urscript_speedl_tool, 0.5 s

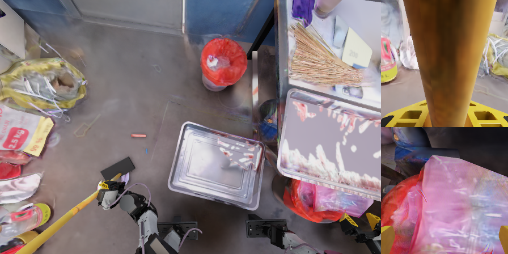R 716 757 -192, 1 54 84, 100 -1 -1, 94. L -354 840 -88, -95 12 29, 27 -13 95, 22. Camera 1170, 5 97 22, 100 -5 0

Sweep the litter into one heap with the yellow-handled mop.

speedl(in_tool([0.000, 0.000, 0.000, 0.00, 0.00, 0.00]), a=5) # right
rq_move(0) # right
speedl(in_tool([0.053, 0.001, -0.009, -0.04, 0.09, -0.10]), a=5) # left
rq_move(255) # left
